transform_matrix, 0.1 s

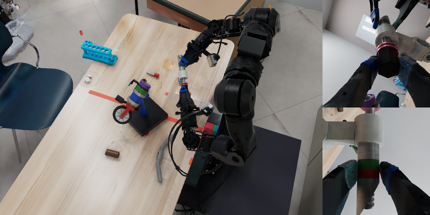R 235 -93 237, 32 92 -23, -17 29 94, 24. L 194 -13 206, 47 -83 31, -14 -42 -90, 21. Camera -20 739 1240, 21 -52 -83, -93 -38 0
right matrix: -0.931 -0.174 0.321 0.235 0.263 0.293 0.919 -0.093 -0.254 0.940 -0.227 0.237; gripper: 0.024
left matrix: -0.873 -0.145 0.465 0.194 -0.373 -0.418 -0.829 -0.013 0.314 -0.897 0.311 0.206; gripper: 0.021

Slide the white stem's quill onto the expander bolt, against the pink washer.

right matrix: -0.933 -0.166 0.321 0.231 0.262 0.300 0.917 -0.088 -0.248 0.940 -0.236 0.233; gripper: 0.000
left matrix: -0.871 -0.136 0.473 0.196 -0.381 -0.420 -0.823 -0.011 0.311 -0.897 0.314 0.206; gripper: 0.000
